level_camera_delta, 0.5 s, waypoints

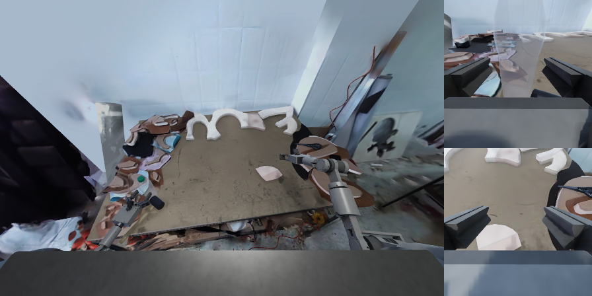R 446 744 636, 0 67 74, 100 -3 3, 74. L -488 854 423, 16 21 96, 99 0 -16, 74. Base. Camera 969, 0 73 69, 100 0 0

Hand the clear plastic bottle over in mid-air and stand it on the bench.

R500500500 L506508543500500500500 B500500500
